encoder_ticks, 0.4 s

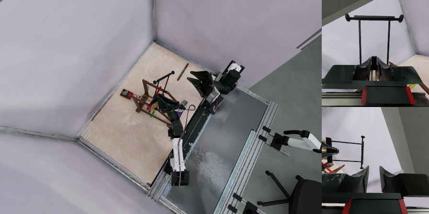R joints 85 71 100 0 53 -93, 189 -79 619, 85 45 27, -4 -46 89, 33. L joints -55 68 55 46 -19 49, 290 43 472, 74 -45 50, -17 -84 -51, 18. Camera 128 300 1298, 15 -24 -96, -84 -54 1
3017,2859,3185,2044,2654,994,33,1419,2826,2675,2570,1828,2603,18

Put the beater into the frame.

3018,2861,3187,2038,2655,992,34,1394,2858,2697,2667,1830,2623,0
